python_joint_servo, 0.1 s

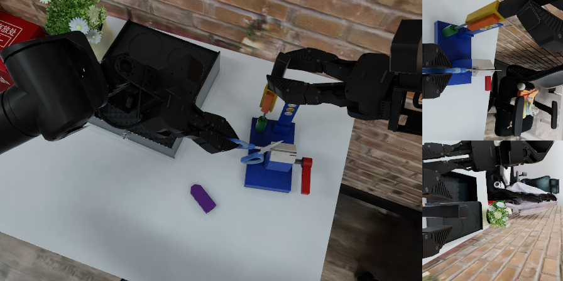R joints -50 -36 37 -102 -40 43 51, 521 32 267, 11 90 -41, 99 -12 0, 39. L joints -36 56 -33 -125 38 54 -46, 418 77 152, 17 -71 -68, -97 -23 1, 7. Camera 174 15 771, 35 14 -93, 38 -93 0
right.servo_j([-0.876, -0.630, 0.641, -1.785, -0.697, 0.752, 0.897])
right.gripper.move(0.039)
left.servo_j([-0.626, 0.982, -0.579, -2.176, 0.655, 0.943, -0.802])
left.gripper.move(0.007)

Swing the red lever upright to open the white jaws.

right.servo_j([-0.867, -0.677, 0.614, -1.807, -0.715, 0.750, 0.921])
right.gripper.move(0.040)
left.gripper.move(0.000)
